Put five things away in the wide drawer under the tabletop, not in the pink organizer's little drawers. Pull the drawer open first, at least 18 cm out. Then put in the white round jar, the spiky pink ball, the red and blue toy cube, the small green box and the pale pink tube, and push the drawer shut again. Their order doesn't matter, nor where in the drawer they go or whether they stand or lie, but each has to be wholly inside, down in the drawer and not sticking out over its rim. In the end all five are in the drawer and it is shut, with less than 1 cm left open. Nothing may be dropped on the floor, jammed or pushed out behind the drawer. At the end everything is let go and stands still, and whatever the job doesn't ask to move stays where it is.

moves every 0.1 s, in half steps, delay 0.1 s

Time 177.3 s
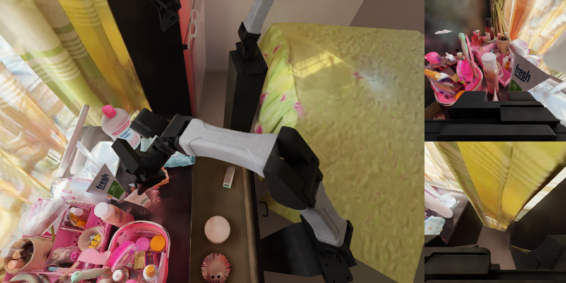C562 R455626433429568484478500598074 L450656294438551440433506574008

L575390553537484497492
L576422549540482495492
L587464543539482487492
L572468536535484488492
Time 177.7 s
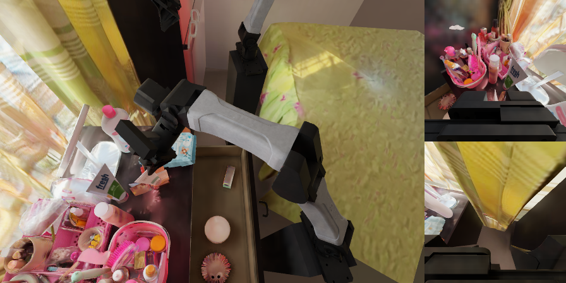C562 R455626433429568484478500598074 L461643302446564446427495568008

L572474536542482494492
L581488536548480495492
L590506528556478496492
L591498526562478504492
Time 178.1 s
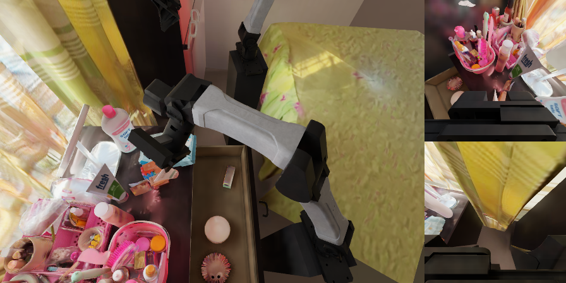C562 R455626433429568484478500598074 L473649304459576450419495559008

L576486527563478510492
L555480531562476516492
L536482533556478517492
L539490530553480512492
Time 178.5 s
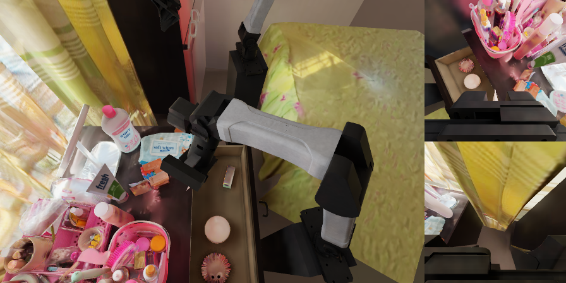C562 R455626433429568484478500598074 L490654303469586461413490548008

L543496522551478510492
L541492520551480510492
L539492520551478510492
L537494521553478510492
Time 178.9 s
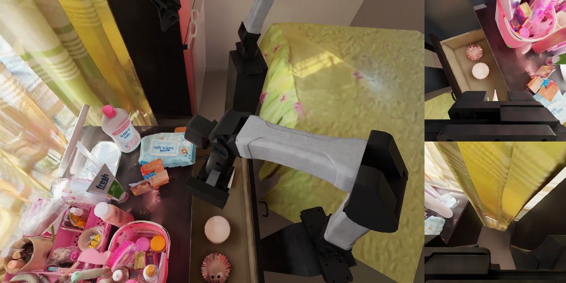C562 R455626433429568484478500598074 L502661301477593471408489537008

L528492524549480511492
L518504534551478508492
L505514546556476507492
L482528560558476503492
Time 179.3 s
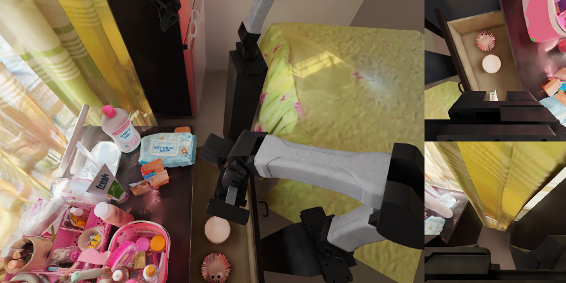C562 R455626433429568484478500598074 L512668300485597483404490525008

L462532570558476503492
L448514571551480508492
L437524575546482505492
L437534573545484500492
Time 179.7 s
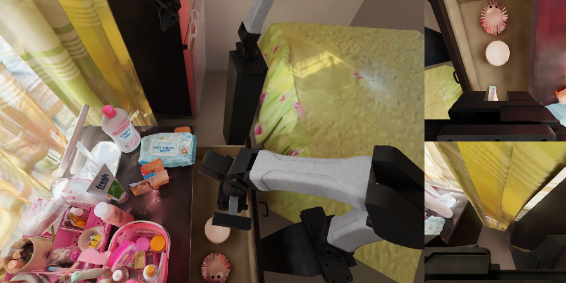C562 R455626433429568484478500598074 L511676304491600498401491513008

L433538571543484498492
L432538568541484500492
L428536568538484501492
L426524565535486507492
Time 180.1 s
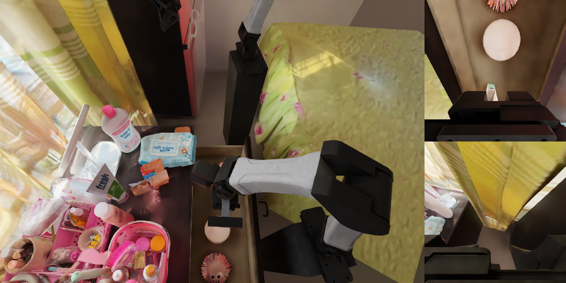C562 R455626433429568484478500598074 L508690310502599511400501504008

L426520557533488510492
L427510551528490514492
L428506545526492515492
L433498542522494514492
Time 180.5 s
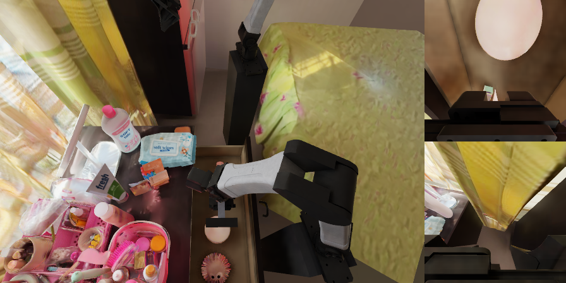C562 R455626433429568484478500598074 L506698313505598517400505500008

L442492536517496516492
L447488531515496515492
L452488525513496515492
L457492522512496512492
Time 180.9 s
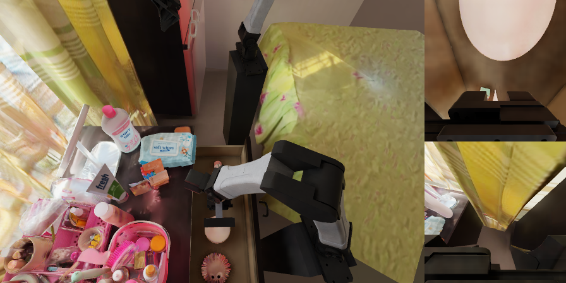C562 R455626433429568484478500598074 L504701315504598520400505499008

L462496519510496510492
L464498518509496508492
L466500516507498507492
L466496516506498509492
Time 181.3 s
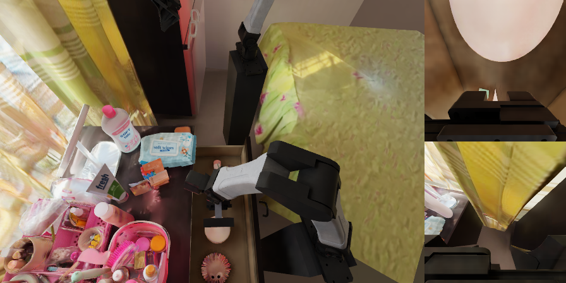C562 R455626433429568484478500598074 L504704315505598520400505499008

L464490516506498509492
L462484517508498512492
L462484517508498512492
L462484517508498512492
L462484517508498512492
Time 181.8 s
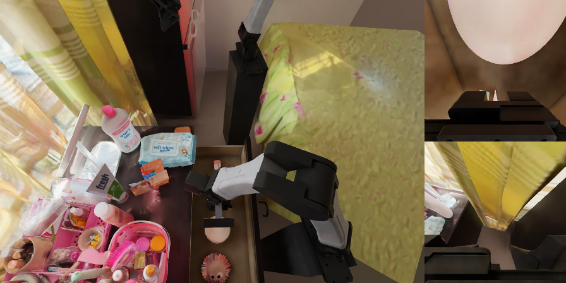C562 R455626433429568484478500598074 L504704315505598520400506499008

L464484516506498509492
L469484514506498509492
L480488508505498505492
L495494503
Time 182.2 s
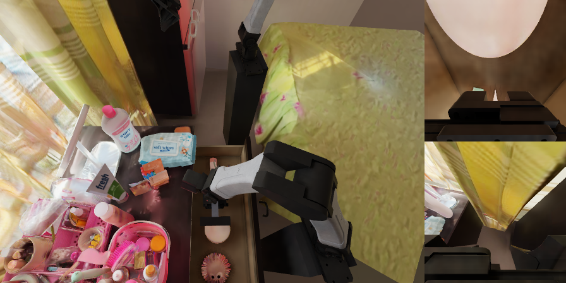C562 R455626433429568484478500598074 L500703317501597522400501498008

L504498501
L504498503
L504498501
L504498501
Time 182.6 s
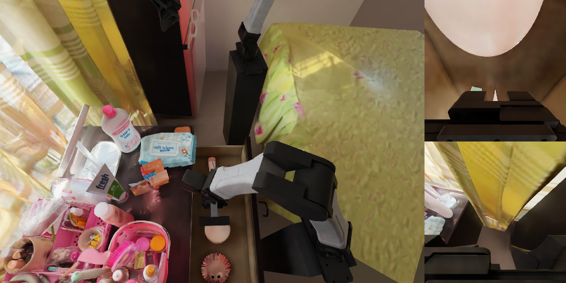C562 R455626433429568484478500598074 L500703317500597523400501498008

hold
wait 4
L502500498498500500527
L502500498498500500527
L502500498500500500525
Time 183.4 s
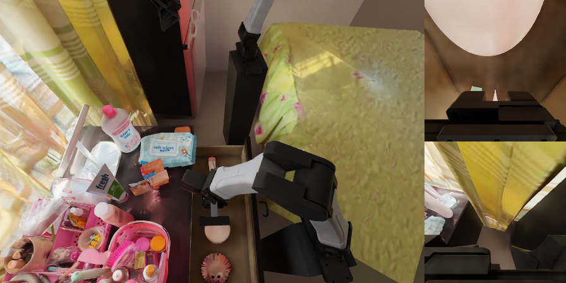C562 R455626433429568484478500598074 L500703317500597524400501498032

hold
hold
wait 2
L514476490497502495500
L526452481494502491500
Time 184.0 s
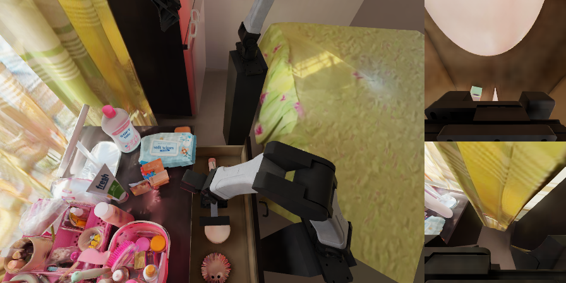C562 R455626433429568484478500598074 L500703317501597524400501498036

L529416477492508490500
L521382477491512496500
L510360481487522506517
L505352485484532511517
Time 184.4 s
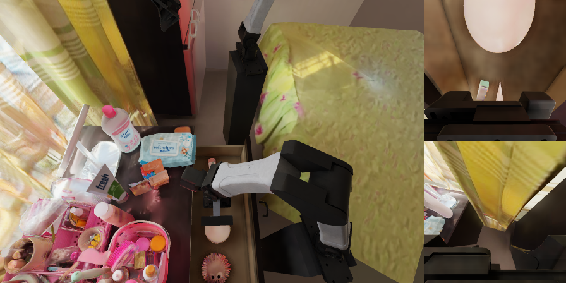C562 R455626433429568484478500598074 L502688316504597522400504501044

L505364483481540515509
L509378483477548516500
L512408482476552518500
L511426484476556520500
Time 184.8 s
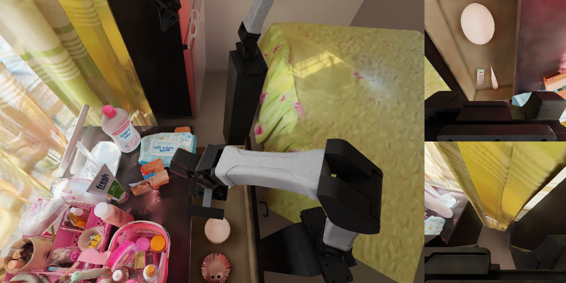C562 R455626433429568484478500598074 L498668317497598519402493518054

L510456481479558523500
L502472480481558523500
L496486481485558526500
L487488483488558528500
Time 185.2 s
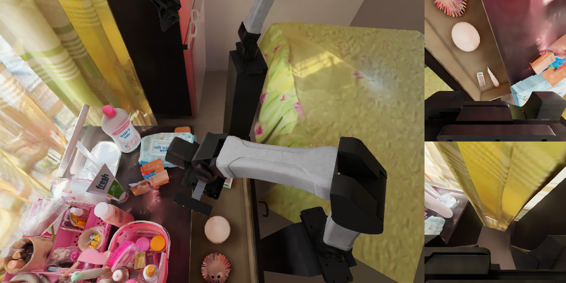C562 R455626433429568484478500598074 L498664316493599516410487543054

L478492486490558533500
L467492490493558535500
L461494490495558538500
L459496490495558538500
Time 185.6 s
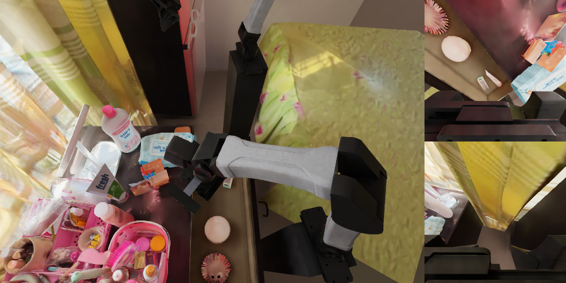C562 R455626433429568484478500598074 L498664315489598517424481562054

L457500490495556538500
L458502488495556538500
L459506490495556536500
L461508490496556534500
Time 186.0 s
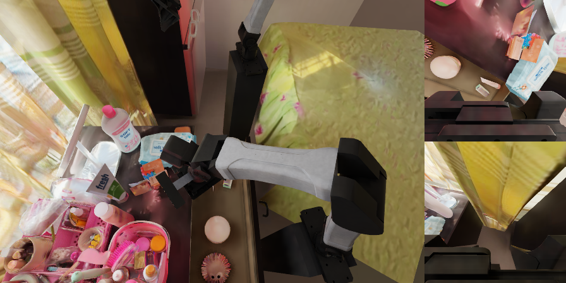C562 R455626433429568484478500598074 L493664314479596521449471581054

L465512491496558532500
L469514494498558530500
L471518494496558530500
L473522495497558528500
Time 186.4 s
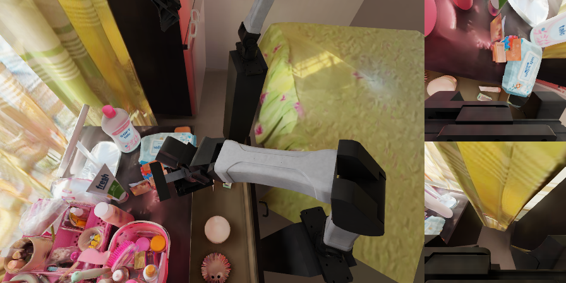C562 R455626433429568484478500598074 L489663313472592527476466591054

L471524494495558527500
L467524492495558526500
L461526489495558526500
L456524485495558527500
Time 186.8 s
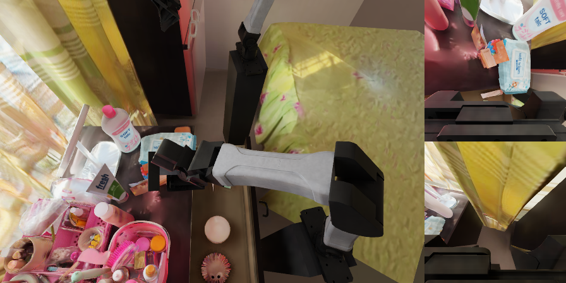C562 R455626433429568484478500598074 L486664312469589534500465594054

L446512486494558529500
L437502488496558534500
L430496491495558536500
L435498488496558534500
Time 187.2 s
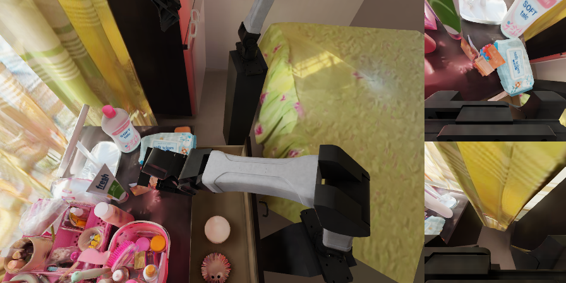C562 R455626433429568484478500598074 L480666309470587540527468591054

L438504486494558533500
L442506485494558531500
L446508486492558531500
L446506486492558529500
